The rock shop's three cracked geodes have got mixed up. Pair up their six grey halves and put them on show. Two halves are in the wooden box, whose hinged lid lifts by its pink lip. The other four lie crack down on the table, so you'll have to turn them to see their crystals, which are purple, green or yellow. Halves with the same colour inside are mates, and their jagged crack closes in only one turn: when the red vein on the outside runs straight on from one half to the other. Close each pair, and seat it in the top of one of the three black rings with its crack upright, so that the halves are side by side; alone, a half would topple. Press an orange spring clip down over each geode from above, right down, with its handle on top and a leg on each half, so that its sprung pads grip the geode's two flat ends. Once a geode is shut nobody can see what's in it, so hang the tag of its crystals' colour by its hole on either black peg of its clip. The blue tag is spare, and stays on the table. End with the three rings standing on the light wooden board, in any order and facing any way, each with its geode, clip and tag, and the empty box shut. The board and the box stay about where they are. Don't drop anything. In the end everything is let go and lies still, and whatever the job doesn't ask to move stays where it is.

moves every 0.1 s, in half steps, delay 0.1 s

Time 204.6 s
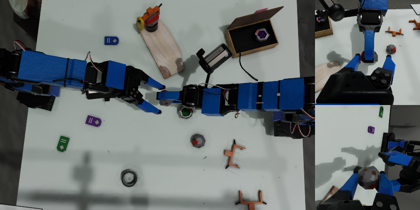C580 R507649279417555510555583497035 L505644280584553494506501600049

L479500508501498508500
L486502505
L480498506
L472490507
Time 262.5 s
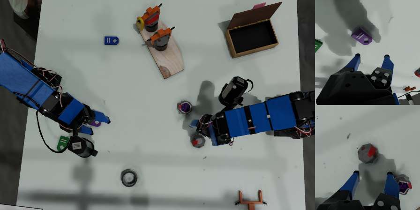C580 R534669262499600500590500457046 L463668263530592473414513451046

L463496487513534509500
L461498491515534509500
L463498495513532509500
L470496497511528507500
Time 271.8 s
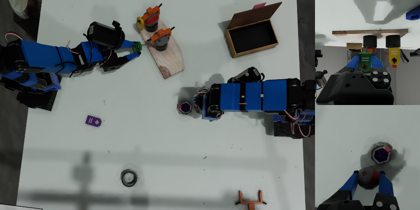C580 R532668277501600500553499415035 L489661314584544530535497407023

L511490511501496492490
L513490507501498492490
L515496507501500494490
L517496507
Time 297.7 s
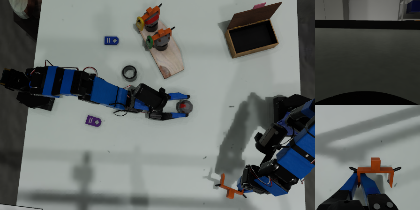C580 R550661228477593471592511464004 L523673276598513483483496402041

L502498500498500498495
L500500500500500500495
L500498500500500500495
L500500500500500500495
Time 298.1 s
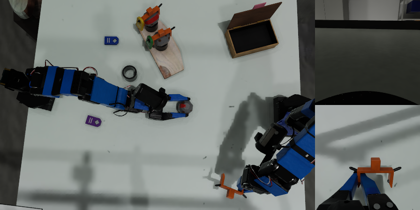C580 R550661228477593471592511464004 L523673276598513483483496402035

L500500500500500500495
L502460500500500498465
L504420500499500494465
L506436497499500492465
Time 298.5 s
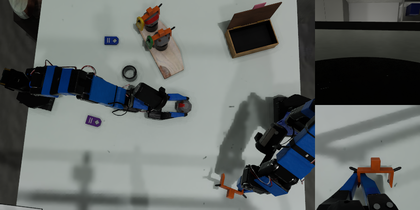C580 R550661228477593471592511464004 L522670276597515483483496401035

L504476498
L487500509501498514490
L476494518502496524490
L468486525503494528490
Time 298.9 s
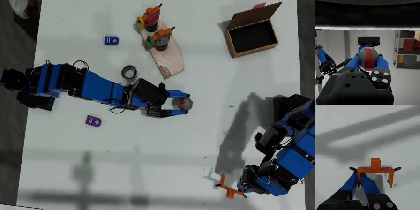C580 R550661228477593471592511464004 L521665277597520484485496401035

L464486525501492530490
L462492528501492532490
L464490527501492534490
L464488529501490532490
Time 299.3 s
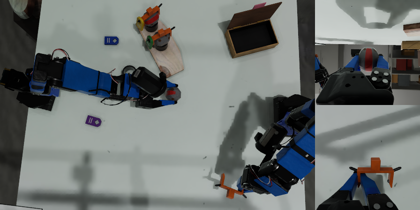C580 R550662228477593471592511464004 L513664284589544491492495400035

L464488527501490530490
L462488528499490532490
L464486527499490530490
L464488527499488530490
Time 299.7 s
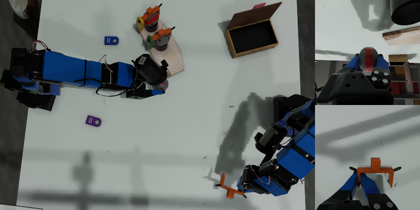C580 R550662228477593471592511464004 L504663290574567498501495400035

L466486525499488530490
L470480527496488526490
L472480527496486524490
L470482527496486526490
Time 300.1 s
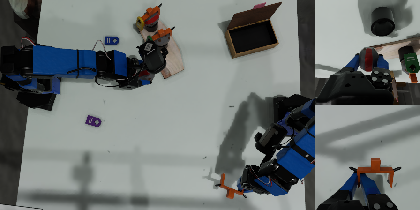C580 R550662228477593471592511464004 L495662296553584502512495401035

L470482527496486526490
L487484515497492512490
L491488511499494510490
L481492514495490516490
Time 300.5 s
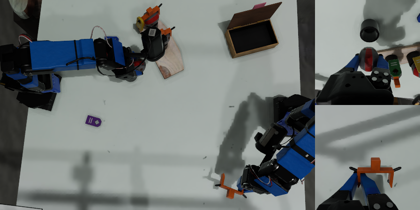C580 R550662228477593471592511464004 L490660301538593504521496402035

L482492518497490516490
L493492509499496508490
L495494507499496506490
L491494509499494508490
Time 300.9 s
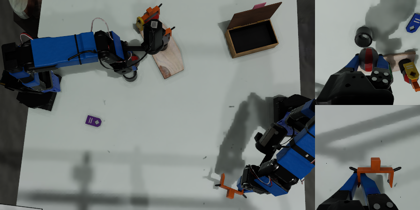C580 R550662228477593471592511464004 L486659303527596504528496404035

L491494509499494508490
L493492507499496508490
L491494509497494508490
L493494509499494506490
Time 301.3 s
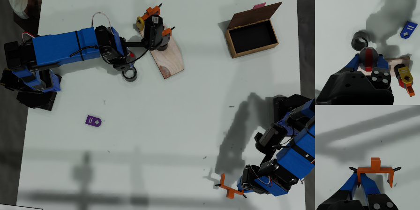C580 R550662228477593471592511464004 L484659305519598503532496405035

L496496504
L502496500
L502496500
L502496500
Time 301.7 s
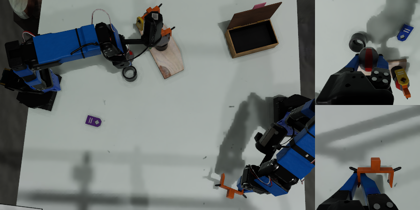C580 R550662228477593471592511464004 L483659306517599503534497406035

L502496500
L502496500
hold
hold
hold
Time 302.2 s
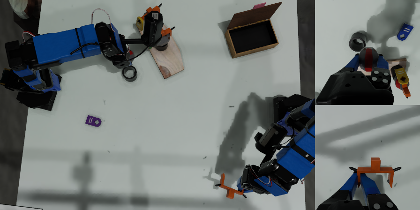C580 R550662228477593471592511464004 L483658306517598503534497406035

hold
L503504484497510512490
L505510465492520527490
L509512463494522527490
L507510471496518522490
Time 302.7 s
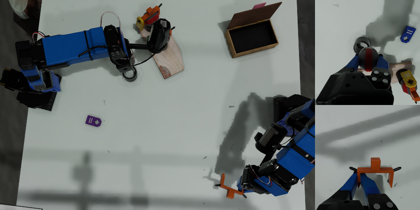C580 R550662228477593471592511464004 L484660303505600499528497404035

L505512486497510514490
L503518492499506506490
L502518496499504508490
L500516496497504512490
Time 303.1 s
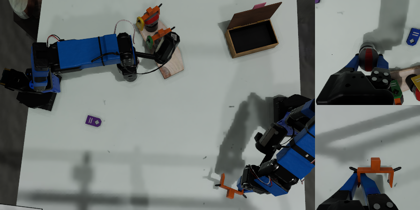C580 R550662228477593471592511464004 L484663300494600497524498403035

L500512496499504508490
L500514496
L500514496498504504490
L498518498
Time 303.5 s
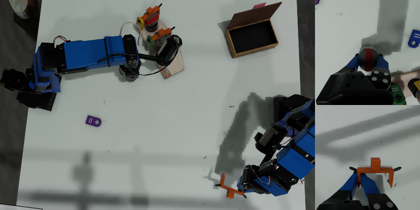C580 R550662228477593471592511464004 L484665300488599496524498403035

L500516496
L502510496
L498506496
L498506498
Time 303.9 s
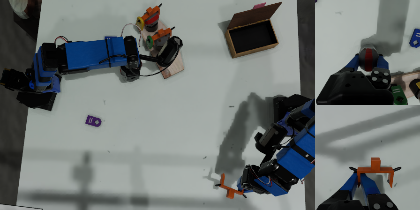C580 R550662228477593471592511464004 L484666300489599496523498403035

L498506498
L498504496
L498506496
L498506498
L498504498
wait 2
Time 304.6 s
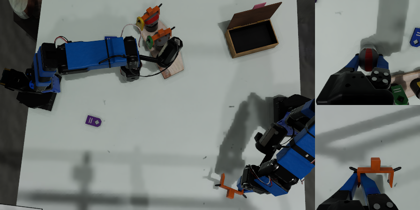C580 R550662228477593471592511464004 L485666300489599496522498403035

hold
L498502498500500502514
L498502500500500502513
L500502500500500502511
L504494500
L504496502
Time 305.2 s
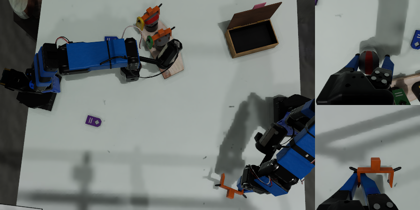C580 R550662228477593471592511464004 L484668300486599495522498402047

L504496502
hold
L502500498
L501500494500502500500
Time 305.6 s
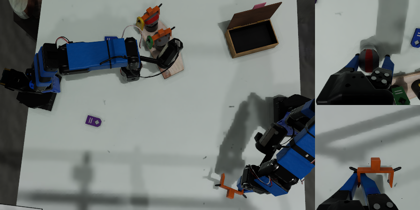C580 R550662228477593471592511464004 L484667300488599496522498402047

L500500496
hold
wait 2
L500468500501500490500
L500440500504500480500
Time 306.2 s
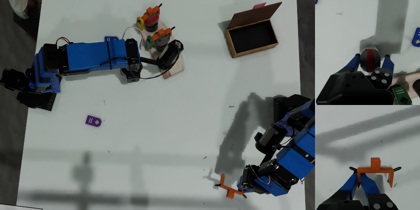C580 R550662228477593471592511464004 L485666299489599496521498402047

L500448500502500482500
L498480498501500494500
L500494498500500496500
L505494493501504490500
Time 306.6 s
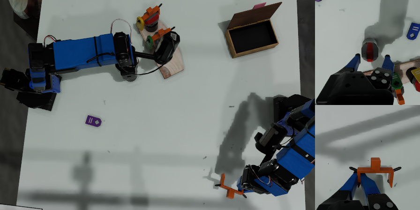C580 R550662228477593471592511464004 L485658299500600498521498402047

L511494487501508488500
L507496491501542492500
L502498498502572498500
L500500500504578500500
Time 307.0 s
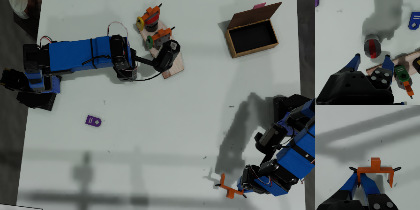C580 R550662228477593471592511464004 L486657298505600498498498400047

L500500500504578498500
L500500500504576500500
L500500502502574500500
L500500502504576500500
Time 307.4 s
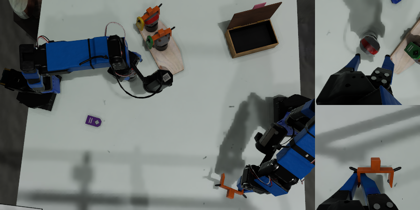C580 R550662228477593471592511464004 L486657298504600499440501420047

L500500502504576500500
L500500502504574500500
L500500504504574500500
R471498513499504508496 L508496495503546490500
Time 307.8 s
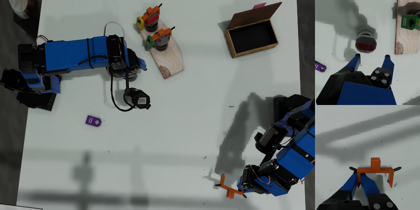C580 R550662228477593471592511464004 L487657297503600500405502468047

R444496525497508514496 L515490485502516482500
R435496532498510518496 L516490480502512480500
R460500520499506510496 L511496487501508488500
R464502525501508508496 L511494489501508488500
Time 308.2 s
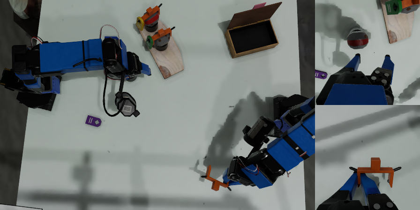C580 R541661233467590471589519458004 L489656295514599501402514483047

R449498539501510514496 L517490484502512482500
R442496545502514518496 L516490480502512480500
R462496528501508512496 L511494487501506486500
R467498533503508510496 L511494489501508486500
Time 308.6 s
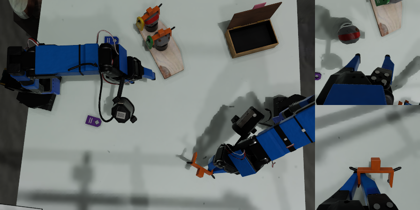C580 R532660240457587475583527452004 L492654292525597501404525490047

R456496548505510514496 L517490484502510480500
R451496557505514516496 L516488480502512480500
R469498535503508512496 L509494489501506488500
R473498537505508510496 L511494489501506486500
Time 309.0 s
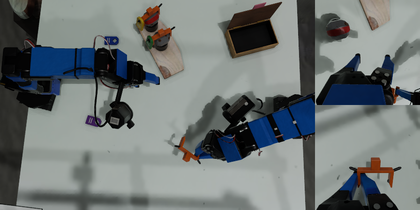C580 R524660249448583481577536447004 L495652289537593500407537496047

R469498553509510513496 L516490482500510480500
R464496566509514515496 L518488480500510478500
R477498538507508507496 L509494489501506488500
R482498542507508507496 L509494487501508488500
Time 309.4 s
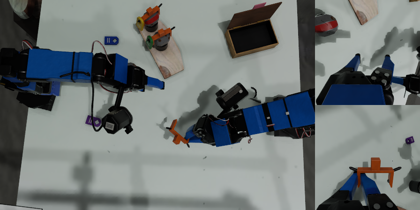C580 R518659259440579489570545444004 L498651286548588498412548501047

R477498558511510511497 L516488482500508480500
R476498564511512513496 L516488482500508478500
R484498544507510509496 L511494489501506486500
R489498537507508505496 L507498489501506490500
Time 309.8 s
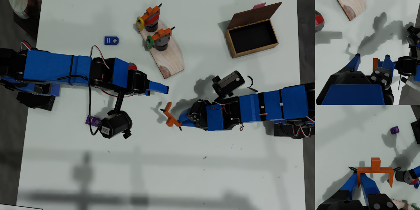C580 R514658270434575499562553442004 L501649283559581495419559505047

R489496537509506505496 L509496489501506490500
R491496537509506505496 L507496489499504492500
R493498529507504505496 L507498493499504492500
R494498523505504506496 L505500493501504494500
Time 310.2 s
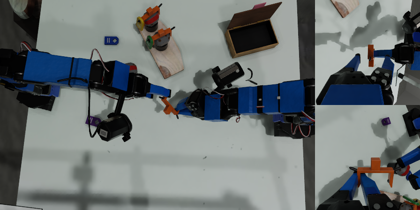C580 R513658277432573505558558443004 L503648281564577493424564507047

R496500518504504504496 L503500494502504496500
R495500516 L503500494500502496500
R493500517504502502496 L504500496500502496500
R493498517504502504496 L502502496500502496500
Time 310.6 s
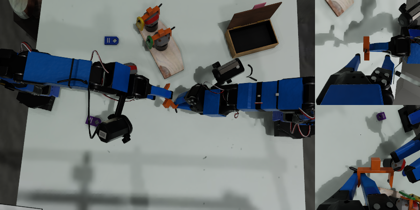C580 R513658281431572509555560442004 L504647280567574492427567508047

R495498516504502504496 L502502496500502496500
R495500511 L502502498
R496500504
R496498502
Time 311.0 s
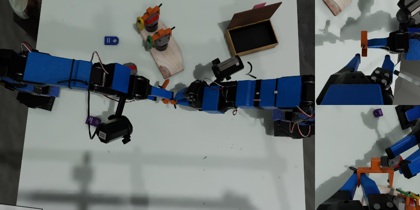C580 R512658283431571511554562443004 L505647280568572492428569509047

R496498502
hold
hold
hold
hold
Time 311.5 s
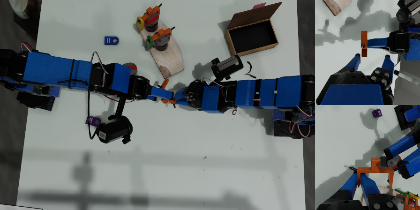C580 R512657283430571511554562443004 L505647280568572491428569509047

L510506497500500498477
L518510496498498498477
L516512499498498500485
L516502499
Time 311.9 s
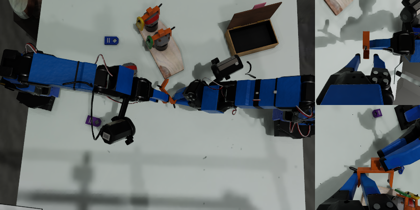C580 R512657283430571511554562443004 L506650279568573491427568509026

L514504499
L514506499
L514504499
L512504499
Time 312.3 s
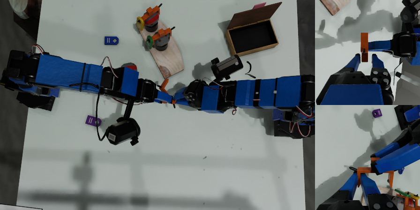C580 R512657283430571511554562443004 L509652279568573491428568509025

L508500499
L504498500
L504496500
L504496500
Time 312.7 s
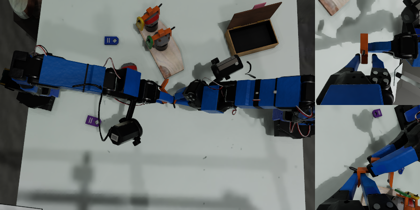C580 R512657283430571511554562443004 L510653279568573491428569509025

L504496500
L504496500
hold
hold
hold
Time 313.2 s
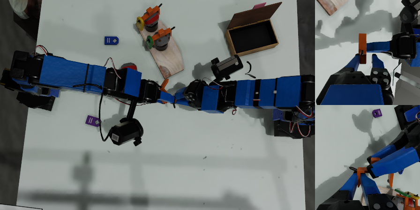C580 R512657283430571511554562443004 L510652279569572491428569508025

hold
L500498502500500500475
L500500502500500502475
L500500502500500502487
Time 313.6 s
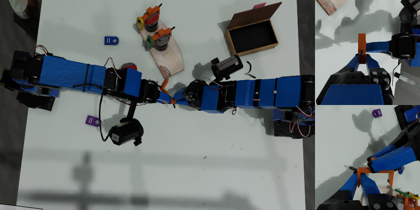C580 R512657283430571511554562443004 L510652279569572491429570508012

L500498500500500502489
L500498500500500502489
L500500500500500500489
hold
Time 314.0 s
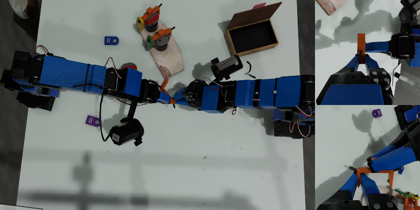C580 R512657283430570511554563443004 L510652279569572491428569508011

hold
R502502500500500500515
R500500500500500500515
R500500500500500500511
hold
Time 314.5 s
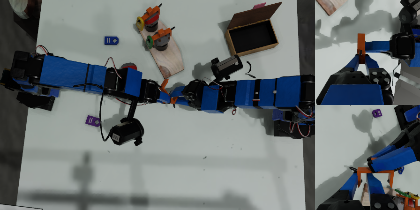C580 R512657283430570511554563443016 L510652279569572491428569508011

hold
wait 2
R503502494
R507504487500496500500
R525482488
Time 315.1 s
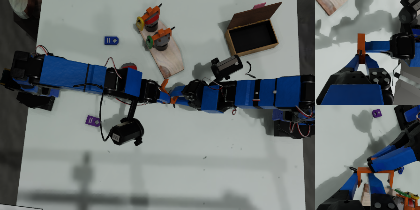C580 R512657283430570511553563443017 L510652279569572491428569508011

R549464488498498496500
R543464488
R529474491
R515488493
